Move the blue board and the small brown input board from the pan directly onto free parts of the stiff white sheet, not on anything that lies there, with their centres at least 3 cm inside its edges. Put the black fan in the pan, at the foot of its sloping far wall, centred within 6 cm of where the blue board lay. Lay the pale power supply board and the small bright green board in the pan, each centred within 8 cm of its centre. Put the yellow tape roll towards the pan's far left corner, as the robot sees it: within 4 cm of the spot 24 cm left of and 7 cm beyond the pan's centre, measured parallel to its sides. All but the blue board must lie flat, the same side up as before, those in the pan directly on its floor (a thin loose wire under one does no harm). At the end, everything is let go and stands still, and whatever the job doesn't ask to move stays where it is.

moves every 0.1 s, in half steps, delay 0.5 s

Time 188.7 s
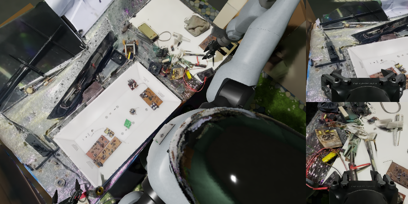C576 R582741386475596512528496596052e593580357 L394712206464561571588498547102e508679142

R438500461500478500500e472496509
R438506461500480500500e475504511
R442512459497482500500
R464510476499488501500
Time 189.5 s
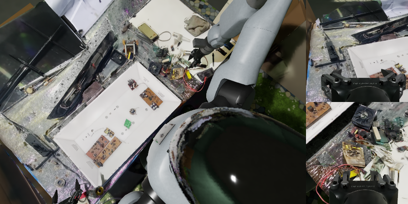C576 R556741370473596503497496600052e586579360 L394712206464561571588498547102e508679142

R491518497
R496520499
R496520499
R497516500
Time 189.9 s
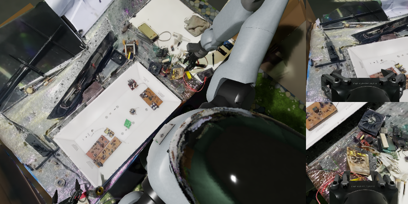C576 R550745367473596501491496599052e586583362 L394712206464561571588498547102e508679142

R497514500
R497512500
R497512500
R499512501
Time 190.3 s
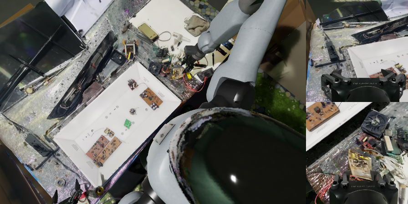C576 R548749365472596501489496599052e587588363 L394712206464561571588498547102e508679142

R499510501
R501506501
hold
hold
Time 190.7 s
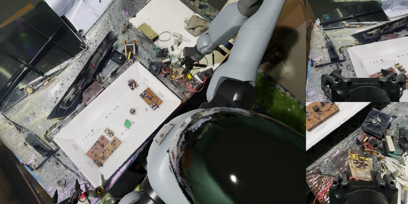C576 R547752365472596500489496599052e588591364 L394712206464561571588498547102e508679142

hold
hold
hold
hold
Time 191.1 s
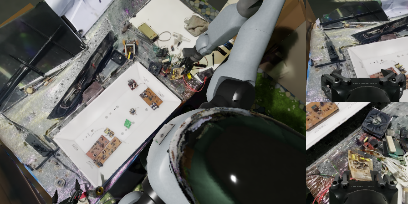C576 R546753365472596500489496599052e589592364 L394712206464561571588498547102e508679142

R497512500500498500540
R493526499500498500540
R490532499500498500531
R490532499500500500512
R492530500
R494526500
R494522500
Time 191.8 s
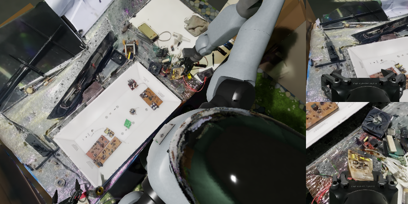C576 R546755365472596500488496599072e589594365 L394712206464561571588498547102e508679142

R494518500
R497514500
R499510501
R497510500
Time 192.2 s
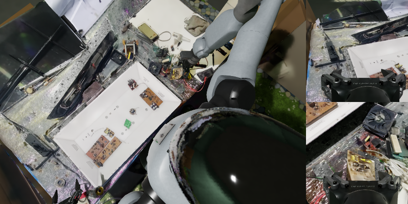C576 R544761365472596500488496599092e591601366 L394712206464561571588498547102e508679142

R496512501
R497512500
R499510501
R499504499
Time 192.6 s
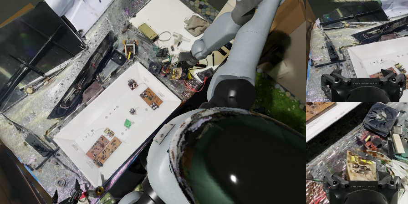C576 R543764365472596500488496599092e591605367 L394712206464561571588498547102e508679142

hold
hold
hold
R500500500500498500492
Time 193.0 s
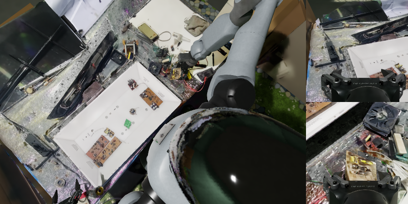C576 R543766365472596500488496599092e591607367 L394712206464561571588498547102e508679142

R500500500500498500492
R499500499500500500484
R500500500500500500484
R500500500500500500484
R500500500500500500484
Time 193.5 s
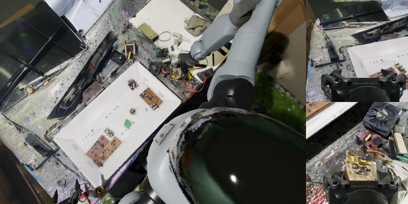C576 R543767365473596500488496599092e590607368 L394712206464561571588498547102e508679142

R500500500500500500492
R500500500500500500492
R489484494500500500492
R477470489
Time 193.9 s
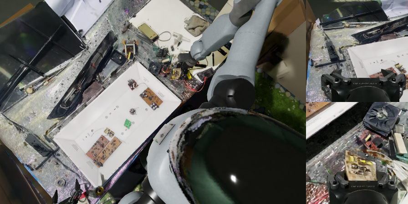C576 R543767365472596500488496599082e590607368 L394712206464561571588498547102e508679142

R479446490
R491432497
R499430499
R499432499
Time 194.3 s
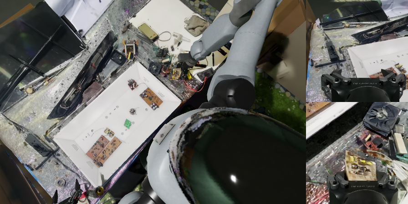C576 R543766365473596501488496599082e591606367 L394712206464561571588498547102e508679142

R497460497
R499486499
hold
hold
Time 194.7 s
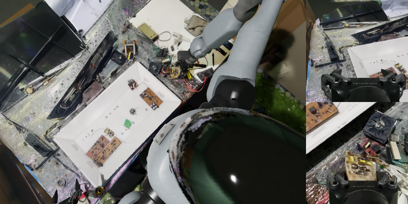C576 R540756364473596501489496599082e591598365 L394712206464561571588498547102e508679142

hold
hold
hold
hold
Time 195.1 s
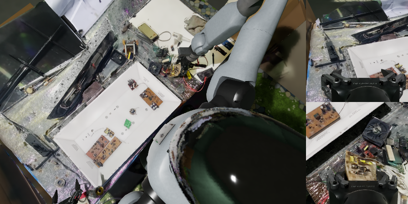C576 R540749364472596501488496599082e589591364 L394712206464561571588498547102e508679142

hold
R479496485500492500490
R457494472500486500490
R442490462500482500490
R439492459500482500490
R437492458500482500490
R439492457500482500490
R437494458500480500490
R439496457500480500490
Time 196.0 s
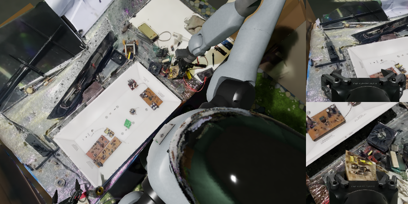C576 R536748361473596499484496599082e588591364 L394712206464561571588498547102e508679142

R439496459500482500490
R440498458500482500490
R439500459500482500490
R440500458500482500490
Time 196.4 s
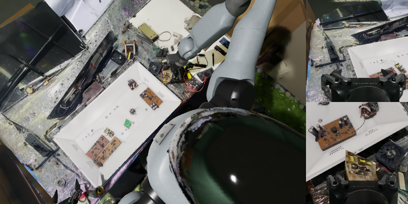C576 R523747352473596495470496595082e580592367 L394712206464561571588498547102e508679142

R439500459501480501490
R439500459501480501490
R439502459501482499490
R438502461501482499490
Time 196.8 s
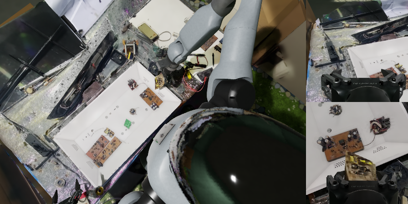C576 R512746345474596492459496591082e570593370 L394712206464561571588498547102e508679142

R436500462501480501490
R439500462501480501490
R439502462500482500490
R438502461500482500490
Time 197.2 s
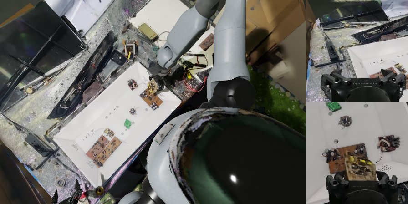C576 R499746335475596488446497584082e555595371 L394712206464561571588498547102e508679142

R436502462500482500490
R436500459500482500490
R436500462501482501490
R438500461501482501490
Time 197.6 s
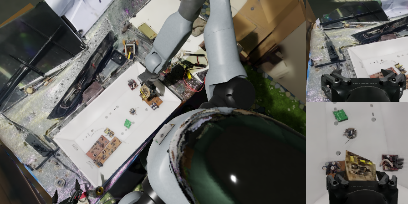C576 R489746328477596486437496577082e542596369 L394712206464561571588498547102e508679142

R438502461500482500490
R435502461500480500490
R433500462501482501490
R432500461501482501490e456524479
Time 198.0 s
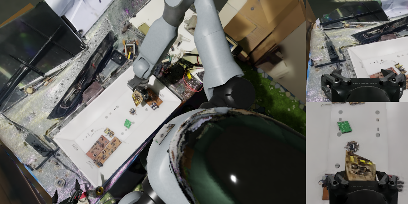C576 R476746319479596482426497568082e527597365 L394712206464561571588498547102e508679142

R436500459501482501490e462530482
R433500459500484503490
R433500459500482500490
R433500459500482500490
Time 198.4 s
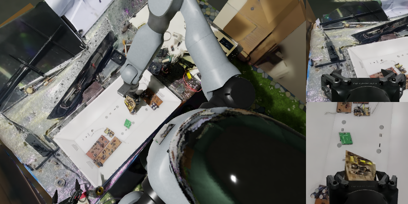C576 R464746311482596479418497557082e515599360 L394712206464561571588498547102e508679142

R432506461500484503490e465542479
R435512461500484503490e470554485
R452536469499490501490
R465550479500494500490
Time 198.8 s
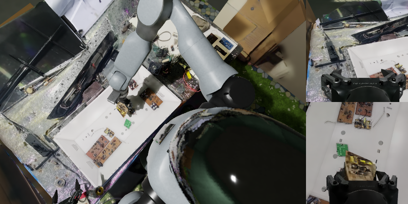C576 R454746303485596478412497548082e507602355 L394712206464561571588498547102e508679142

R486542492
R493536499e504548507
R496534504e510550513
R499536499
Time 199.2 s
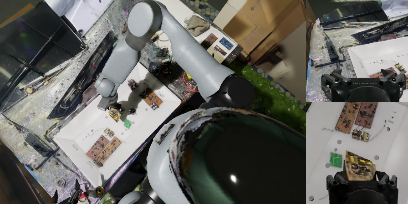C576 R441748295488596476406497535082e498610349 L394712206464561571588498547102e508679142

R497528500
R497518500
R497516500
R496514501
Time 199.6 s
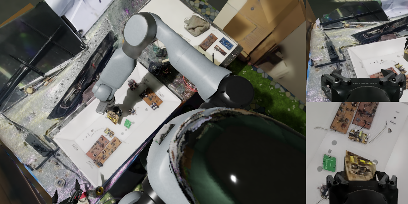C576 R438755293488597477405496532082e495617347 L394712206464561571588498547102e508679142

R496516501e507522504
R499514501e507522504
R499512499
R497512503
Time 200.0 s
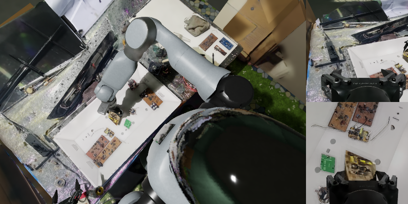C576 R438761293489596476406497533082e495624347 L394712206464561571588498547102e508679142

R497510503
R497506500
hold
hold
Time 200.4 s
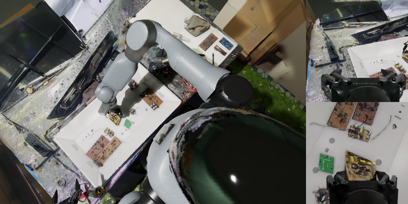C576 R438763293489596476405497532082e496627347 L394712206464561571588498547102e508679142

hold
hold
R499500501500500503514
R499500501500500503514
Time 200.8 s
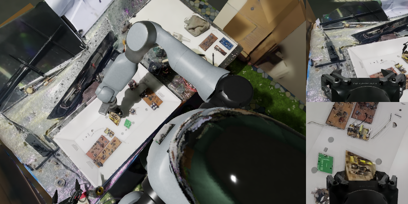C576 R438765293489596476406497533082e496628347 L394712206464561571588498547102e508679142

R503500500500500500512
R500500500500500500505
hold
hold
hold
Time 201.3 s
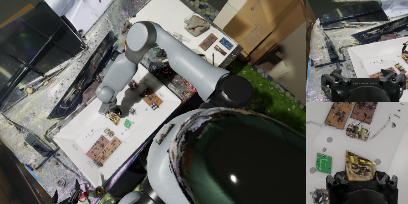C576 R437765293488596476406496533087e496628347 L394712206464561571588498547102e508679142

R500474500
R500448500
R499430504
R504428507
R517436523
R526444534
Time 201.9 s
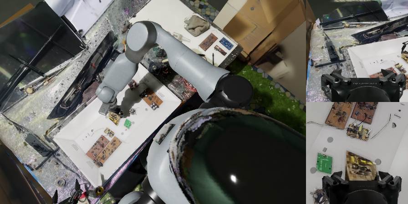C576 R438765293488596476406496533094e496627348 L394712206464561571588498547102e508679142

R537466545
R544482552
R550496558
R547498558
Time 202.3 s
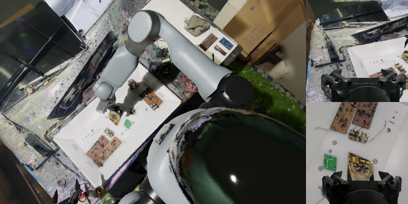C576 R438752294488596476406496533094e499619351 L394712206464561571588498547102e508679142

R547500558
R547500555
R547500558
R548498556
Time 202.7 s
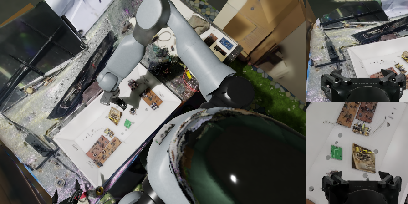C576 R444746302487596476406496533094e506612356 L394712206464561571588498547102e508679142

R547498558
R546500556
R547500558
R547500558
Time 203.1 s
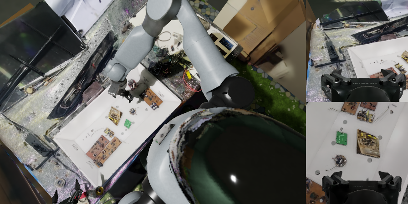C576 R453746314487596476406496533094e515609362 L394712206464561571588498547102e508679142

R547500558
R546500556
R547498558
R544498558
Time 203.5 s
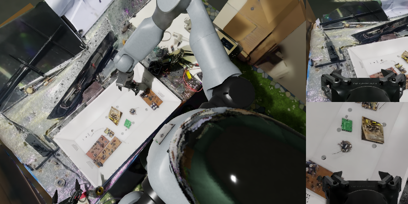C576 R463746326487596476406496533094e525606366 L394712206464561571588498547102e508679142

R546500559
R544500561
R546500562501500499500
R544498561
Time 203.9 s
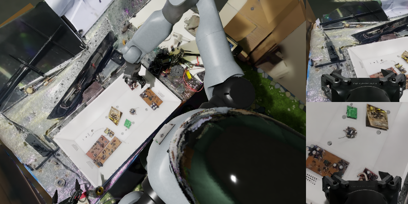C576 R472746337488596476405496532094e534603369 L394712206464561571588498547102e508679142

R544498561
R544500561
R544500561
R544500561
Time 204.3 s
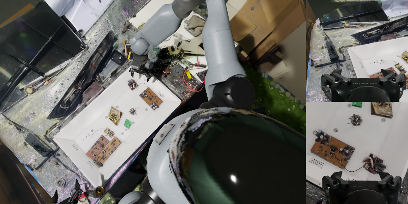C576 R482746348488596475405496532094e542602371 L394712206464561571588498547102e508679142

R544500563
R543500559
R527498541
R523498534
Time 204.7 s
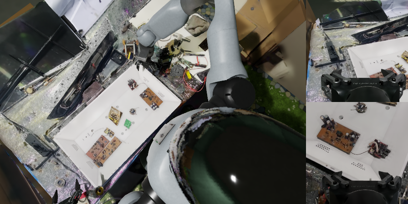C576 R490746360488596476405497532094e550601372 L394712206464561571588498547102e508679142

R523498531
R526500534
R520500528
R514506520
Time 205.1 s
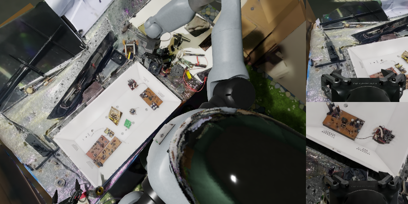C576 R499746370488596476405497532094e556601372 L394712206464561571588498547102e508679142

R510512513
R509514508
R507512507
R506510508
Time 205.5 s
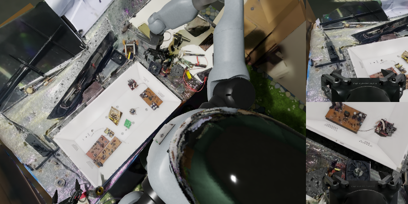C576 R503746376488596476405497532094e558602373 L394712206464561571588498547102e508679142

R506510506
R507510507
R506508506
R501504504
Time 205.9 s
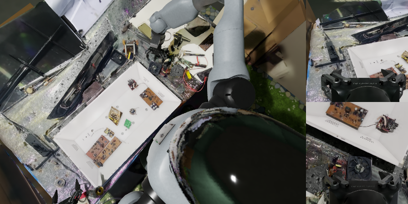C576 R505748378488596476405497532094e559603373 L394712206464561571588498547102e508679142

hold
hold
hold
R497524497499506501500
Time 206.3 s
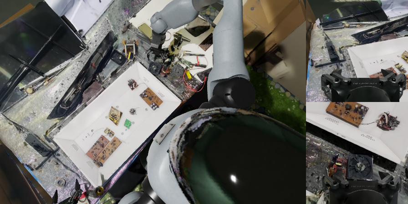C576 R506749379488596476405497532094e559604373 L394712206464561571588498547102e508679142

R496544493499512501500
R501536493500508500500
R497528494
R493528496500502500500
R496530493
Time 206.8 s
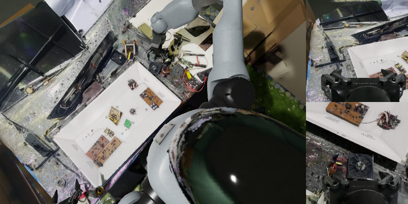C576 R506750380488596476406496533094e558605373 L394712206464561571588498547102e508679142

R496524496
R494516497
R496512499
R496512499
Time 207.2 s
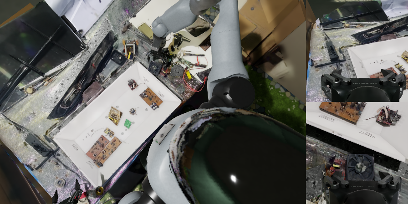C576 R505757378486596476407496537094e557609374 L394712206464561571588498547102e508679142

R496512499
R497512497
R494510497
R494510497
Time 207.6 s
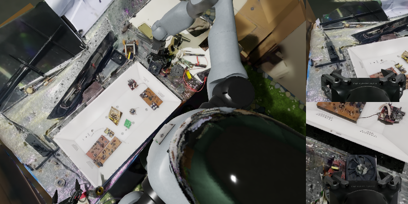C576 R505762377487596476407497538094e554612374 L394712206464561571588498547102e508679142

R496506499
hold
hold
hold
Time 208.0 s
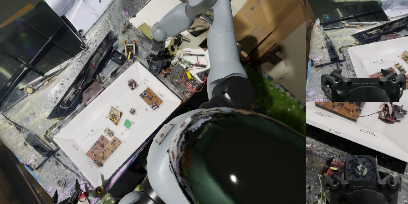C576 R505764377487596476408497538094e553614374 L394712206464561571588498547102e508679142

hold
R497500500500502500460
R497500500500502500460
R500500500500500500460
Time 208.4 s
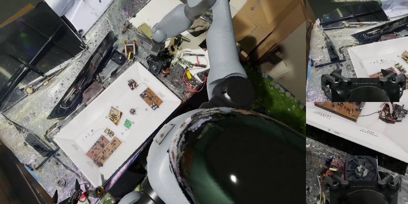C576 R505765376487596476407497538094e552615374 L394712206464561571588498547102e508679142

R500500500500500500460
R500500500500500500460
R500500500500500500460
R504482504
R509464508
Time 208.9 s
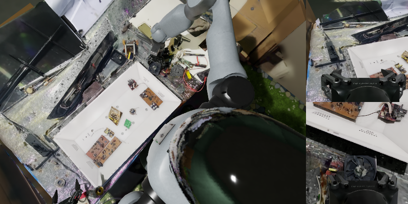C576 R504765376486596476408497539081e552615374 L394712206464561571588498547102e508679142

R507446507
R506440503
R501438499
R503442500
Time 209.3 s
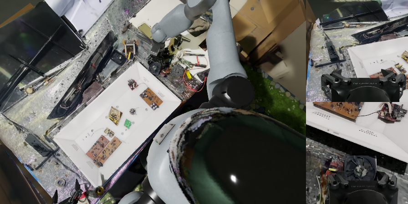C576 R504765376486596476408497539081e552615374 L394712206464561571588498547102e508679142

R503466500
R503488500
R506500497
R504500499
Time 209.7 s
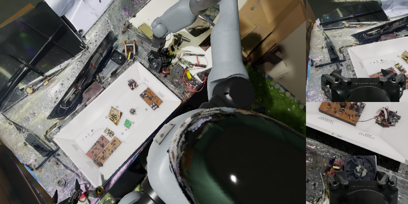C576 R505755378486596476408496538081e557608374 L394712206464561571588498547102e508679142

R504500499
hold
hold
hold
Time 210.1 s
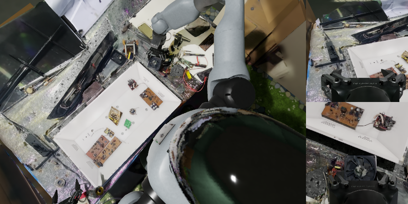C576 R505749378486596476408496538081e560604373 L394712206464561571588498547102e508679142

hold
R484496482500504500490
R469492463500506500490
R454488449499506501490
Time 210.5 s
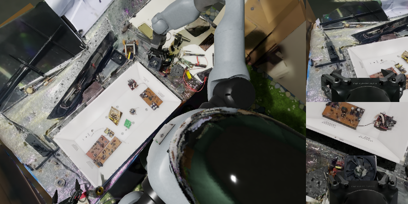C576 R505749378486596476408496538081e560604373 L394712206464561571588498547102e508679142

R449486447500506503490
R449488444501508501490
R449490441500508500490
R449492441499506501490
R450496445499506501490
R453500442499508501490
